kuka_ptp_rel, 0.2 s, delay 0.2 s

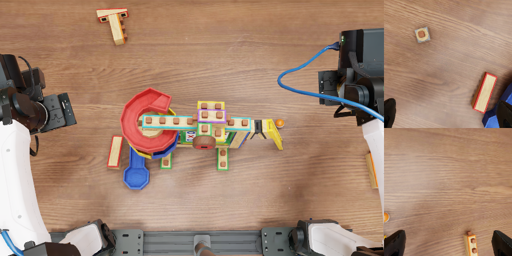R joints 3 78 83 -66 24 -4, 323 -306 294, 46 -39 -80, -9 -91 39, 73. L joints 20 78 74 -68 1 2, 273 345 221, 29 8 -95, 30 -95 1, 83. Camera 26 42 910, 31 -2 -95, -1 -100 2

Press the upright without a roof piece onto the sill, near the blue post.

R: PTP_REL {A1 -3.78, A2 3.83, A3 2.33, A4 -2.99, A5 -0.72, A6 -1.52}
R: GRIP(70.9)
L: GRIP(83.4)
